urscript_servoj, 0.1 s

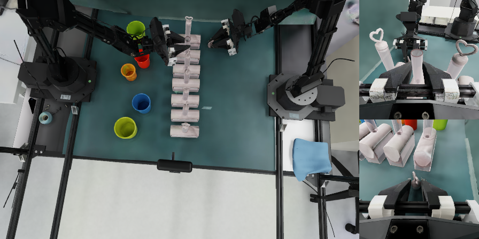R joints -59 29 39 96 64 -157, 219 -120 19, -24 90 -37, 97 25 -1, 19. L joints 17 14 44 -1 -48 0, 144 -9 128, 29 -94 -19, -95 -30 0, 18. Camera -315 -9 901, 20 1 -98, 8 -100 1
servoj([-1.0340, 0.5079, 0.6772, 1.6756, 1.1090, -2.7342]) # right
rq_move(180) # right
servoj([0.2990, 0.2453, 0.7708, -0.0108, -0.8405, 0.0054]) # left
rq_move(187) # left

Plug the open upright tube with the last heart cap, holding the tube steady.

servoj([-1.0216, 0.3716, 0.6878, 1.5964, 1.0952, -2.5728]) # right
rq_move(255) # right
rq_move(255) # left
